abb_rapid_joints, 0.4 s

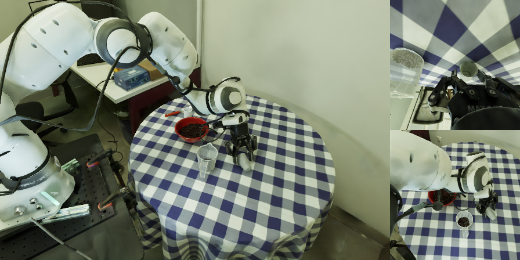R joints 2 61 -13 -80 -31 130 123, 664 -205 21, -14 -53 -83, 97 -26 0, 64. Camera 194 -562 672, 41 64 -65, 84 -54 0
MoveAbsJ [1.7,60.9,-12.8,-79.9,-30.6,129.7,123.1], vmax, fine, tool0;
g_MoveTo 63.9;

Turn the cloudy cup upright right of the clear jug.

MoveAbsJ [1.6,60.9,-12.7,-79.7,-30.6,129.4,123.1], vmax, fine, tool0;
g_MoveTo 4.3;
